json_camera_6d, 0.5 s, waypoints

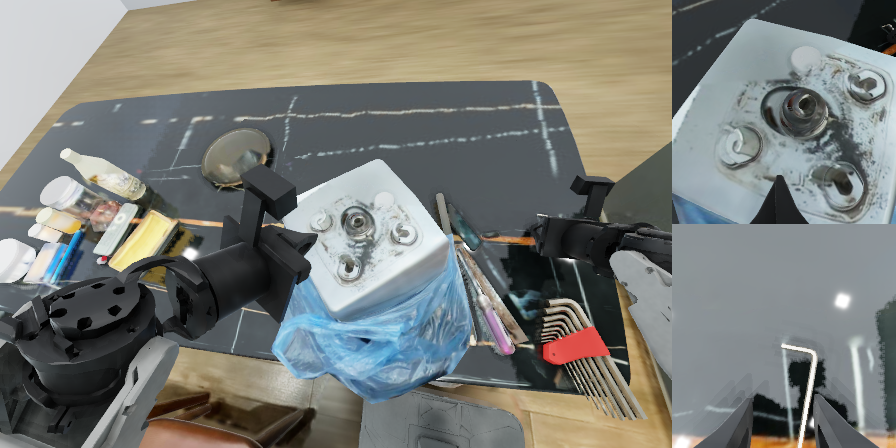R 411 11 525, 13 -18 98, 99 9 -11, 34. L -33 22 336, 58 -26 77, 75 53 -39, 0. Camera 556, -18 -43 -89
{"right": {"position": [0.411, 0.011, 0.525], "rotation": [0.068, -0.980, -0.185, 0.989, 0.090, -0.114], "gripper": 0.034}, "left": {"position": [-0.033, 0.022, 0.336], "rotation": [0.306, -0.810, -0.500, 0.755, 0.527, -0.391], "gripper": 0.000}}

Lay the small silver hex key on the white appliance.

{"right": {"position": [0.412, 0.013, 0.527], "rotation": [0.069, -0.981, -0.181, 0.989, 0.091, -0.118], "gripper": 0.022}, "left": {"position": [-0.033, 0.022, 0.336], "rotation": [0.306, -0.810, -0.501, 0.754, 0.527, -0.391], "gripper": 0.000}}
